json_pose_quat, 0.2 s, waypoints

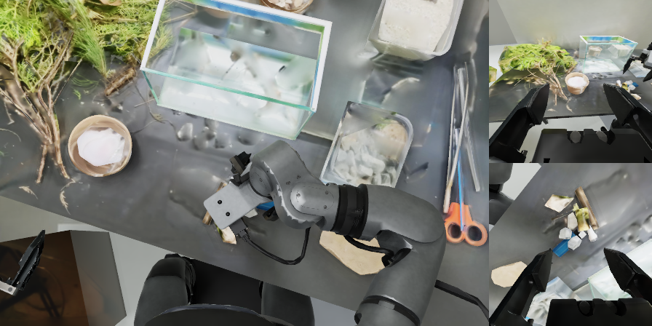R 219 -45 64, -8 11 -99, 82 57 0, 76. L 160 281 178, 89 -37 -26, -37 -93 6, 80. Camera 146 5 850, 15 -4 -99, 1 -100 5
{"right": {"position": [0.219, -0.045, 0.064], "rotation": [0.061, -0.460, -0.885, -0.031], "gripper": 0.076}, "left": {"position": [0.160, 0.281, 0.178], "rotation": [0.136, 0.782, -0.131, 0.594], "gripper": 0.080}}

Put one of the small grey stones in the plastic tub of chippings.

{"right": {"position": [0.218, -0.048, 0.056], "rotation": [0.060, -0.462, -0.885, -0.032], "gripper": 0.066}}
